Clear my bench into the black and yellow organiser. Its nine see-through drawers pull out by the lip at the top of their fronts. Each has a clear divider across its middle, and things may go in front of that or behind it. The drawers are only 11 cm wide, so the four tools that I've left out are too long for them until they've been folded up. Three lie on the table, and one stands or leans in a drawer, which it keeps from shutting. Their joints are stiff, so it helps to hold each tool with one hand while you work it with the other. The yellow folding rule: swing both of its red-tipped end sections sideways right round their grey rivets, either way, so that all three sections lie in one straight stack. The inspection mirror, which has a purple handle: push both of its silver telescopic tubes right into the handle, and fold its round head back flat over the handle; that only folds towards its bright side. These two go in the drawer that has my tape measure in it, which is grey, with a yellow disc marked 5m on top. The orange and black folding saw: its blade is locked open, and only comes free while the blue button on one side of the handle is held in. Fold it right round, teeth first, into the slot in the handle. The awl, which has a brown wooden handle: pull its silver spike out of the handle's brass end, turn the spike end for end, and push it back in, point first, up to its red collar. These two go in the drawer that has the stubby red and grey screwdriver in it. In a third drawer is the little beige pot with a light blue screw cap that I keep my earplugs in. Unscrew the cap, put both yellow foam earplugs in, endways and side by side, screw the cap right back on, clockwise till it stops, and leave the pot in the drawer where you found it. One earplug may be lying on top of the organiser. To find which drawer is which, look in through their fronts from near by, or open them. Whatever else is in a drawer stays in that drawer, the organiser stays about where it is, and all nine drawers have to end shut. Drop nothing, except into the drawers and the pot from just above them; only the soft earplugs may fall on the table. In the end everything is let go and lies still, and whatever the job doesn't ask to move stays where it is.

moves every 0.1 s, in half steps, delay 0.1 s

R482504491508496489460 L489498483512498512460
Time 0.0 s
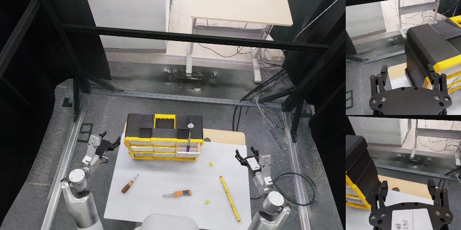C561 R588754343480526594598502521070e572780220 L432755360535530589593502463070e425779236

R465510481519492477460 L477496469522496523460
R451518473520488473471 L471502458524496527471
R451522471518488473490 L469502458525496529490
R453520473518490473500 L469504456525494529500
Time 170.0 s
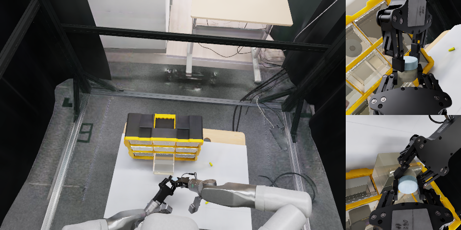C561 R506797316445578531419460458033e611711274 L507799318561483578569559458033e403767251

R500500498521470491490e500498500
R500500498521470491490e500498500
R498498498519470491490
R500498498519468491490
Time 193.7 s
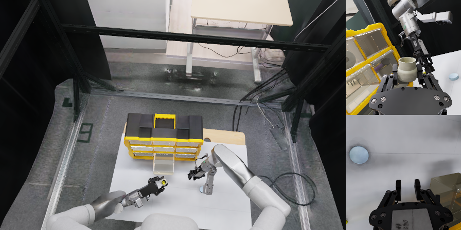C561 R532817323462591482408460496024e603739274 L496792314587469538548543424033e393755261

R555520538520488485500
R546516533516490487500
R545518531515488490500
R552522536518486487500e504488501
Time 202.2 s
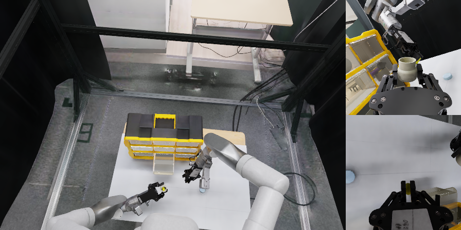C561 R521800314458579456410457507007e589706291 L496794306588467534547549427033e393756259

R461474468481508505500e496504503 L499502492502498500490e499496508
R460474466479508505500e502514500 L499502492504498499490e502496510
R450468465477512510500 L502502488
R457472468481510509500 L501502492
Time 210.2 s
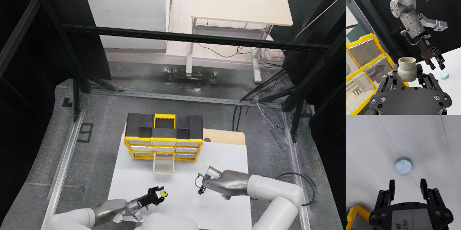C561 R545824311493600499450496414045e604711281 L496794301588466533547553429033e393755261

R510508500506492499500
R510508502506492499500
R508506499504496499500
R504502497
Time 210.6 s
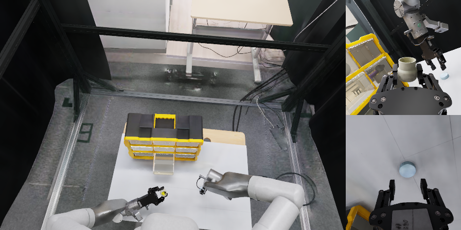C561 R547825312494600503454500411045e604710281 L496794301588466533547553429033e393755261

hold
hold
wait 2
R500514500
R498528498
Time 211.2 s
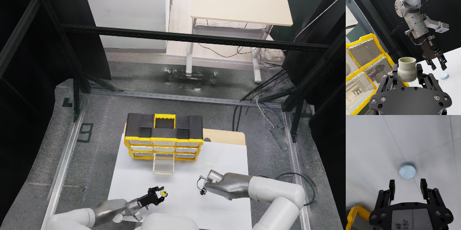C561 R548826312494600504454501411045e604710281 L496794301588466533547553429033e393755261

R499538496
R499538496
R500536498
R500534500e498534498
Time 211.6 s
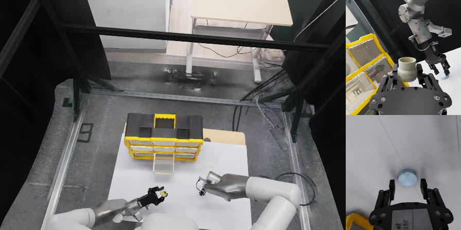C561 R547831312494600504454501411045e603713282 L496794301588466533547553429033e393755261

R500526500e501532496
R499520496
R500510498498500500460
R500506500500500500460
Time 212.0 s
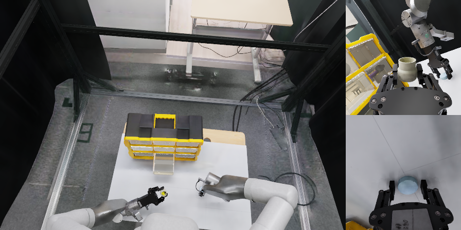C561 R547836312494600504454501411040e603718282 L496794301588466533547553429033e393755261

R500504500500500500466
R500502500500500500468
R502502500500500500468
R502504500500500500468
R502468500
R502432500
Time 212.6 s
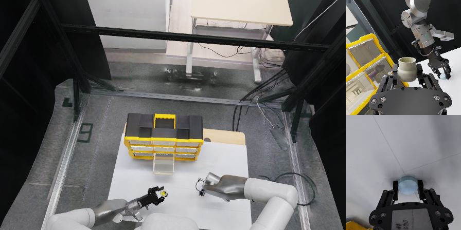C561 R548836311494600503455500411033e603717282 L496794301588466533547553429033e393755261

R497446505
R495478505
hold
hold
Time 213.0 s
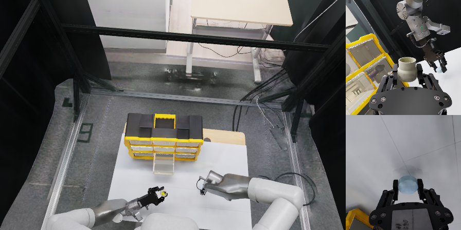C561 R547828311494600504455500411033e605713280 L496794301588466533547553429033e393755261

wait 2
R477480508501500506490 L510508515496492501490
R455462513504502512490 L518514527492482499490
R452458516506502511490 L522512523490484498490
R452458514506502511490 L524512523490484498490
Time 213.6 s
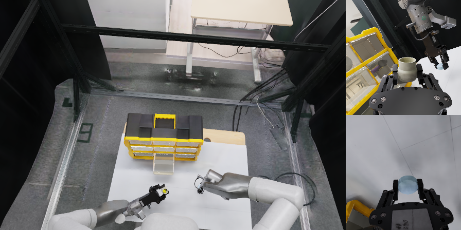C561 R542824313489599505454499411033e605712280 L498796305585467541553550431033e395757261

R448454514504502514490 L525512529488482498490
R452458514504502512490e493482507 L526510524490484498490
R452458516504502512490e491480507 L524510525490484498490
R446454517506500513490 L525512531488480498490
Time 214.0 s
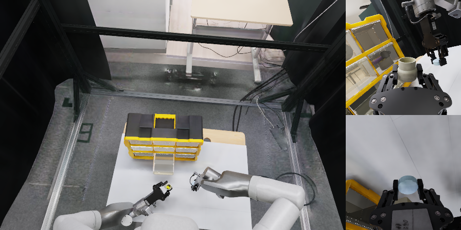C561 R534816315482598507452498412033e605710280 L501799310580470552560545434033e398760260

R452458516506500511490 L524510525490482498490
R450458514504500512490 L524508525490484498490
R450458514504502512490 L523510529490482498490
R452460514506502511490 L522508527491484497490
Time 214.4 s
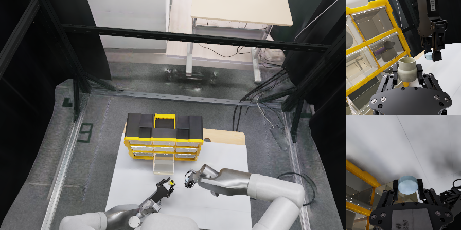C561 R523807318473596511451496413033e604708281 L506802316571475566570539440033e403764259

R471476507503500508490 L515504516493490497490
R474480504503500506490 L508504515496492499490
R475480506501500506490 L508506515496490499490
R473480506503500506490 L510504515496490499490
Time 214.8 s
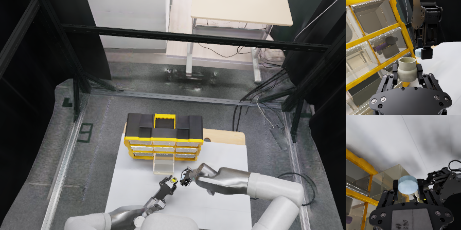C561 R517802320469594513450496413033e603707282 L508803320565477572575535444033e406767259

R477484506501500506490 L510504511496494499490
R482486503 L508502511496494499490
R486488502501500504490 L505502509
R489490506 L505502507498496500490
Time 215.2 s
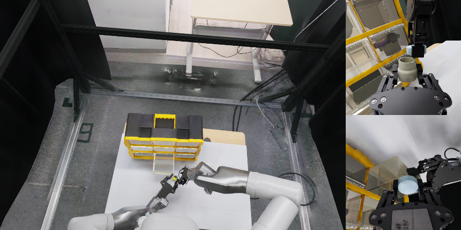C561 R514799320466593514450495413033e603707283 L510804322562479576577534446033e408768259

R488492504503500504490 L505502507e508508489
R488492504 L505502507498496498490e508508489
R488492502 L503504508498494498490
R492494501 L503502506
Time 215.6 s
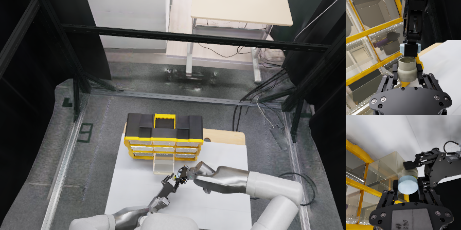C561 R512797321464592515450495413033e602707283 L511805323560480578579533448033e410770257

R494496501 L501500504
L499500504
hold
hold
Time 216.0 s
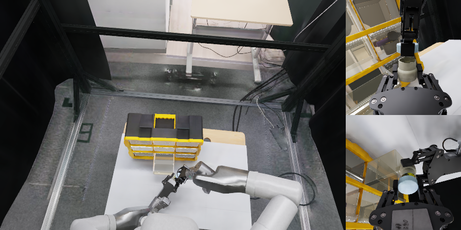C561 R511796321464592515450495413033e602707283 L511805323559480578579532449033e410770257

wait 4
R498506502
R496510503
R496514501500502498490
R496516499
R493516497
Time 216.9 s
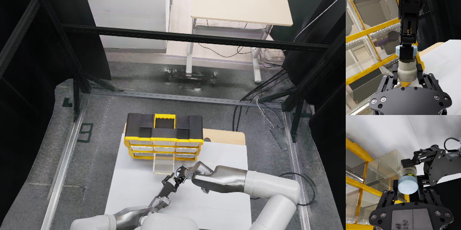C561 R510798322465592516450495414033e601707284 L511805323559480579580532449033e410770257

R496518499
R496518501
R496518501
R496518501
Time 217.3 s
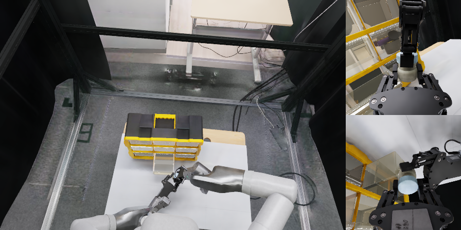C561 R509801322465592515450495414033e599709285 L511805324558480579580532449033e410770257

R496516501
R498512500496514501490
R500506500490530502490
R502504500488536504490 L504498497
